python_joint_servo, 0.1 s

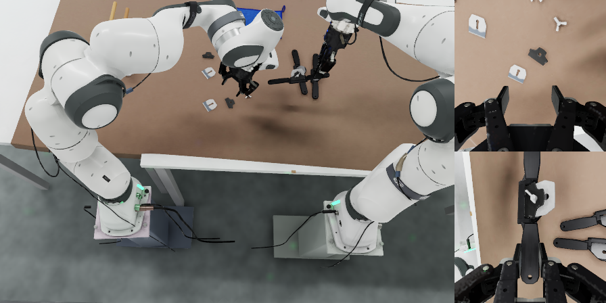R joints 50 -6 -37 -124 15 100 -74, 396 -249 157, -40 21 -89, 91 -5 -42, 24. L joints -42 4 -19 -117 13 107 -28, 332 46 133, 1 29 -96, -53 -81 -25, 60. Camera -299 25 1114, 37 2 -93, 7 -100 1
right.servo_j([0.871, -0.101, -0.639, -2.167, 0.258, 1.748, -1.297])
right.gripper.move(0.024)
left.servo_j([-0.733, 0.065, -0.325, -2.036, 0.219, 1.864, -0.486])
left.gripper.move(0.060)

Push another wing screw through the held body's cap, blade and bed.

right.gripper.move(0.000)
left.servo_j([-0.759, -0.096, -0.358, -2.333, 0.404, 2.053, -0.562])
